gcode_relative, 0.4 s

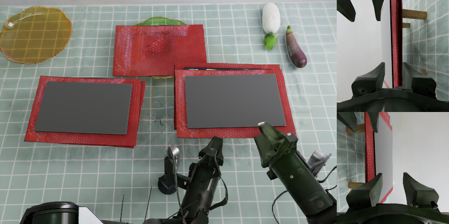R 253 -195 182, 90 38 -24, 26 -1 96, 38. L 238 -95 140, 90 -35 -26, -27 2 -96, 30. Camera -8 1 813, 45 2 -89, 1 -100 -2

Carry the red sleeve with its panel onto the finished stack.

T1 G91 G1 X0.0 Y0.0 Z0.0 A0.0 B0.0 C0.0 S38.2
T2 G91 G1 X1.5 Y-1.4 Z-6.7 A0.6 B1.2 C3.1 S30.9
